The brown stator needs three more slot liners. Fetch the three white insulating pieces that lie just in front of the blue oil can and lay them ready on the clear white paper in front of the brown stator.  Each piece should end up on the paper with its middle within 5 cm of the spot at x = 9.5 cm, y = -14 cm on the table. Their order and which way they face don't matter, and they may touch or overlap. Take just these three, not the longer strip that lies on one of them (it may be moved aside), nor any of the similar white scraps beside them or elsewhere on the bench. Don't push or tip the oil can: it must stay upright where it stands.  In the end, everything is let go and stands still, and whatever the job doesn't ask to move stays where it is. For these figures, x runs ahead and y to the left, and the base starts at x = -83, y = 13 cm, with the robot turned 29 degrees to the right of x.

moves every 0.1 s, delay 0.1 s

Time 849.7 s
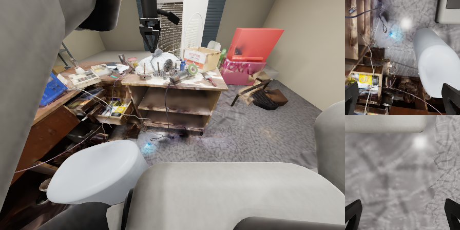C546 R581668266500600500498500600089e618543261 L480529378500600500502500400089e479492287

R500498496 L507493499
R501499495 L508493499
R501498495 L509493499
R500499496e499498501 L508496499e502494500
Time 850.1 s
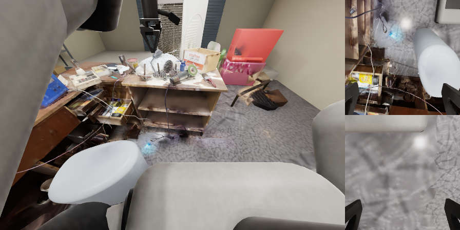C546 R578668265500600500499500600089e614543260 L478528378500600500501500400089e476491287

R501500495 L507495499
R501499495 L507494499
R501497494 L508493499
R500499494 L508495499
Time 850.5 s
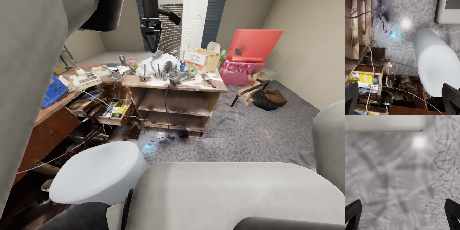C546 R578669266500600500499500600089e614544261 L478528378500600500501500400089e476491287

R500499494 L508497499
R500499494 L507498499
R500499498 L506499499
R501500498 L506500500
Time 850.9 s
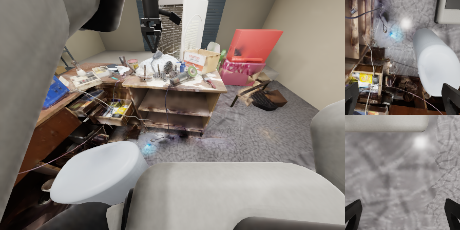C546 R582673268500600499496501600089e617548266 L478531378499600500504500400089e480494287

L507500499
R501500498 L505500499
L502499500
hold
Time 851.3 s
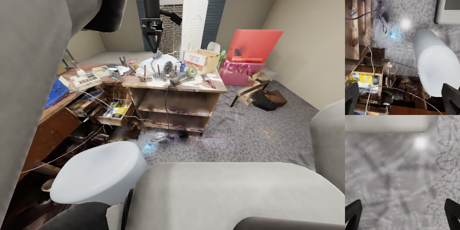C546 R582673268500600499496501600089e617548266 L480531378500600500504500400089e480494287

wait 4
B505499500
B510498499
B515497499
B518496499
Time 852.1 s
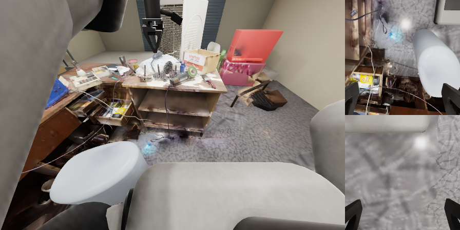C546 R582674268500600499496501600089e618548267 L480531379500600500504500400089e480494288

B519496498
B519495498
B519495498
B519495498
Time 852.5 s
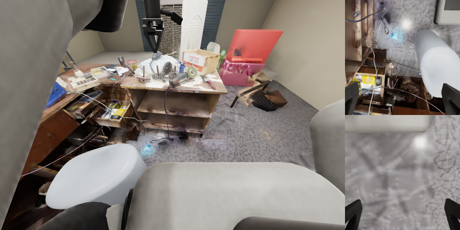C546 R582671265500600499499501600089e618546263 L483528379500600500501500400089e481492288

B519496498
B519496498
B519496498
B519496499
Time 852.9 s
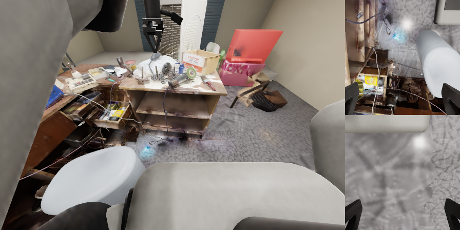C546 R580671265500600499500501600089e616546262 L483528379500600500500500400089e479492289

B520495499
B520495498
B520495498
B519496498
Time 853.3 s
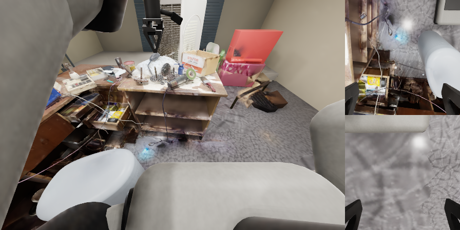C546 R580673264500600499499501600089e615548261 L482530378500600500500500400089e479494288

B519496498
B519496498
B519496498
B519495499
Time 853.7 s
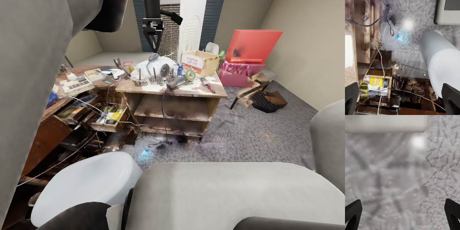C546 R579671266500600499500501600089e615545263 L482528380500600500500500400089e479491290

B519495499
B519495498
B520496498
B520496498
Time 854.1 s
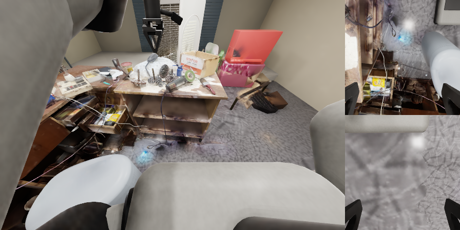C546 R582670265500600499499501600089e618544262 L483527378500600500501500400089e481490287

B520496498
B519496498
B519495498
B519495498
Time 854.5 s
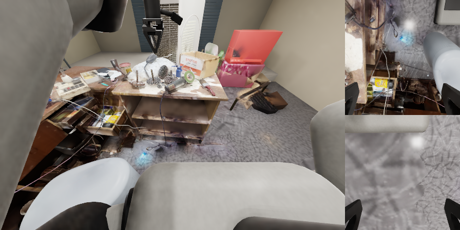C546 R583671265500600499499501600089e619546262 L485528379500600500500500400089e482492288

B519495498
B519496498
B519496499
B519496499
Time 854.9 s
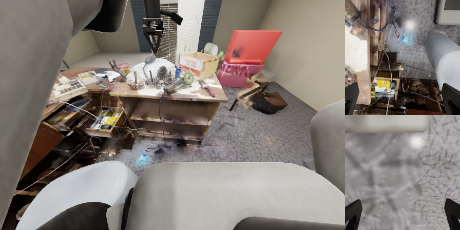C546 R582672265500600499499501600089e618546262 L484529379500600500500500400089e481492288

B519496498
B519495498
B520495498
B520495498
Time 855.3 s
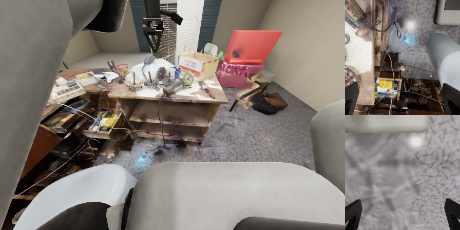C544 R581668267500600499500501600089e616542264 L484525382500600500499500400089e480488291

B520496498
B519496498
B519496498
B519496498
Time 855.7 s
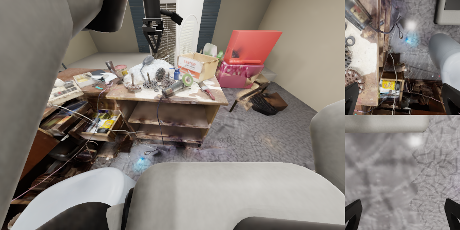C546 R581670265500600499501501600089e617544261 L484527380500600500499500400089e480490289

B519495499
B519495498
B519495498
B519496498
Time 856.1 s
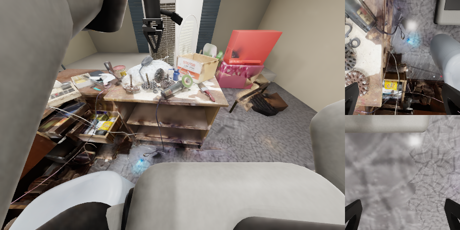C547 R580674261500600499499501600089e616548259 L481531374500600500501500400089e479494284

B519496498
B520496498
B520496499
B520495499
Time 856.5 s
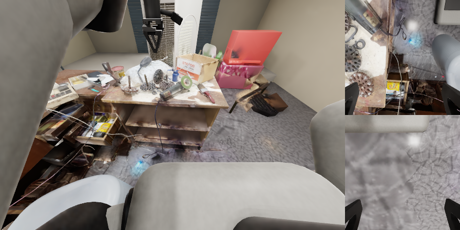C546 R579673267500600499499501600089e615548264 L481531381500600500500500400089e478494291

B519495498
B519495498
B519496498
B519496498
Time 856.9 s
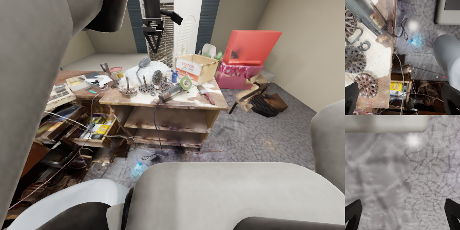C546 R581669265500600499499501600089e617544262 L483526379500600500500500400089e480490288

B519496498
B519496498
B519496498
B520495499
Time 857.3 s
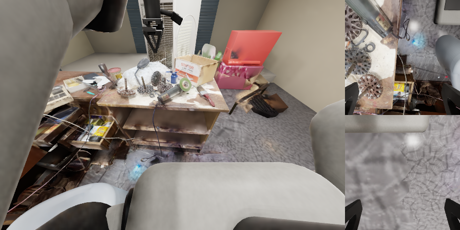C546 R580671265500600499499501600089e616545262 L482528379500600500501500400089e480491288

B520495499
B520495498
B520496498
B519496498
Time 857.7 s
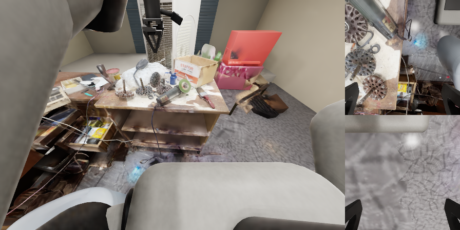C546 R580669265500600499500501600089e615544261 L483526379500600500500500400089e479490289

B519496498
B519496498
B519495498
B519495498
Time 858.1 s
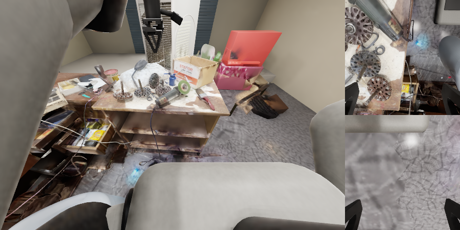C546 R580671267500600499499501600089e616546264 L482528380500600500501500400089e480492289

B519495499
B519496499
B519496498
B519496498
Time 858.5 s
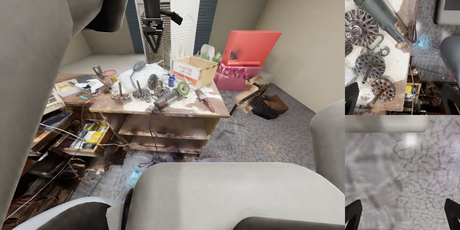C546 R581671262500600499499501600089e616546259 L482528376500600500500500400089e480492286

B520496498
B520496498
B520496498
B519495498
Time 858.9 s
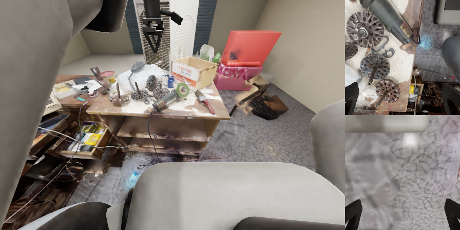C546 R581670263500600499499501600089e617545260 L483527377500600500500500400089e481491286

B519495498
B519495499
B519496499
B519496498
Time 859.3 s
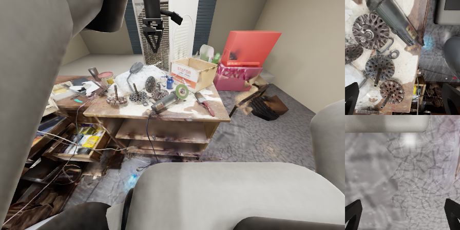C546 R583672268500600499499501600089e619547265 L485529382500600500501500400089e482493291

B519496498
B519496498
B520495498
B520495498
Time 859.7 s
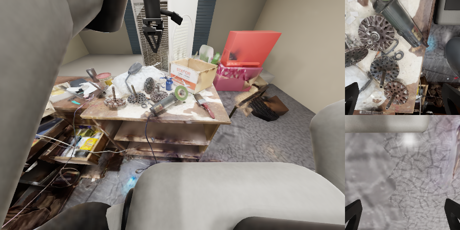C546 R578672266500600499501501600089e614547262 L482529381500600500499500400089e478493290

B520495498
B520496498
B519496499
B519496499
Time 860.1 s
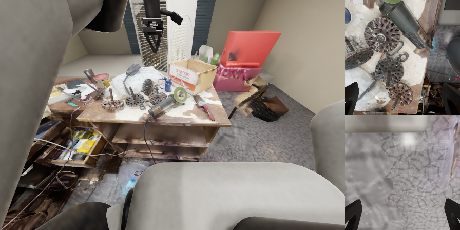C546 R576668268500600499499501600089e612542265 L478525382500600500501500400089e476488291

B519496498
B519496498
B519496498
B519495498
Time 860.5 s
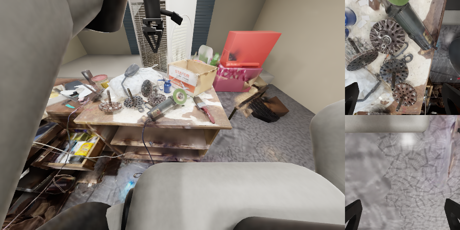C546 R582670266500600499499501600089e617545263 L484527380500600500500500400089e481491289

B519495498
B519495498
B520496498
B520496499
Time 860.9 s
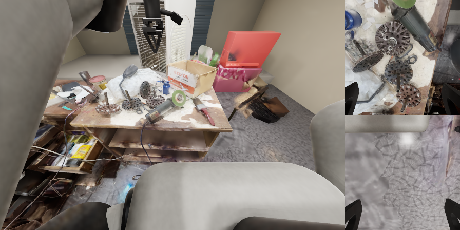C545 R580667270500600499499501600089e616542267 L482524384500600500500500400089e479488293

B520496499
B519496498
B519495498
B519495498
